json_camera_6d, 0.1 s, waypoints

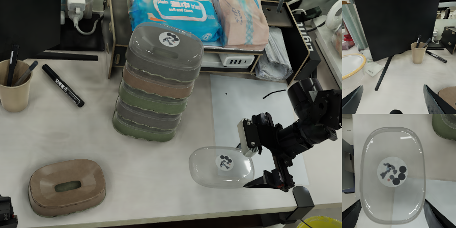R 153 106 902, -68 48 56, -9 -81 58, 84. L -324 109 647, -31 -70 64, 93 -8 37, 88. Camera 772, 21 -61 -76
{"right": {"position": [0.153, 0.106, 0.902], "rotation": [-0.729, -0.346, -0.590, -0.090, -0.807, 0.584], "gripper": 0.084}, "left": {"position": [-0.324, 0.109, 0.647], "rotation": [0.212, -0.708, -0.674, 0.925, -0.076, 0.371], "gripper": 0.088}}

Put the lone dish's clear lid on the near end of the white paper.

{"right": {"position": [0.177, 0.103, 0.913], "rotation": [-0.723, -0.366, -0.586, -0.084, -0.795, 0.600], "gripper": 0.073}, "left": {"position": [-0.324, 0.109, 0.647], "rotation": [0.212, -0.708, -0.674, 0.925, -0.076, 0.371], "gripper": 0.088}}
